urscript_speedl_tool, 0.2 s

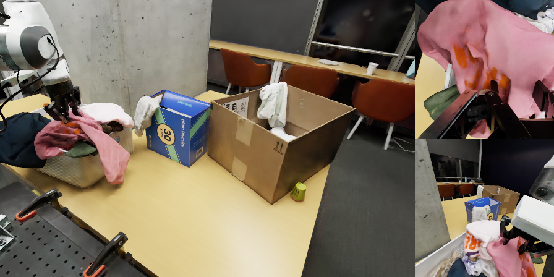R -419 380 687, 3 98 18, 15 -18 97, 44. Camera 612, 4 52 85, 100 -7 0

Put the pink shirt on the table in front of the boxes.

speedl(in_tool([-0.003, 0.000, 0.028, 0.00, 0.00, 0.00]), a=5)
rq_move(127)
